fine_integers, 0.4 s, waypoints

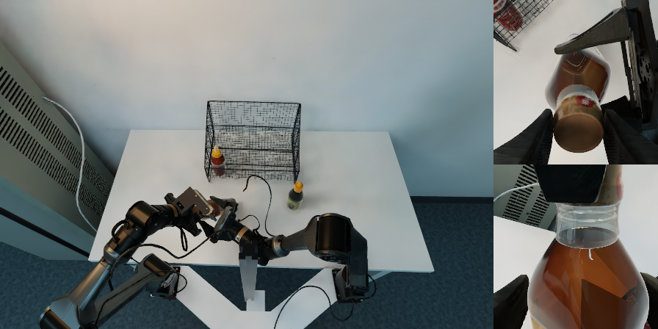R 182 160 169, 60 80 -7, 71 -48 53, 79. L 150 185 233, 42 -31 -85, -74 -66 -12, 36. Camera -166 18 1010, 53 2 -85, 2 -100 -1
18246,15957,16932,-15703,-14417,-19456,7904,15022,18490,23299,26506,-12335,8055,3556

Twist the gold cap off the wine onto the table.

18196,15986,17090,-15673,-14416,-19526,3921,14945,18558,23682,27043,2500,5727,0
